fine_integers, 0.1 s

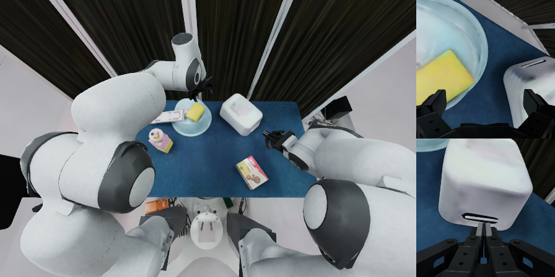R 544 -271 89, 67 51 -55, 71 -65 26, 1. L 675 87 198, 7 -18 -98, 56 -81 19, 85. Camera 191 11 858, 35 4 -93, 11 -99 0
54403,-27095,8946,-23271,-12251,-14058,123,67525,8681,19755,28170,8675,235,8468

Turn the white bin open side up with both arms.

54353,-27025,8857,-23235,-12303,-14014,45,71292,5273,18486,27359,9370,-383,8466
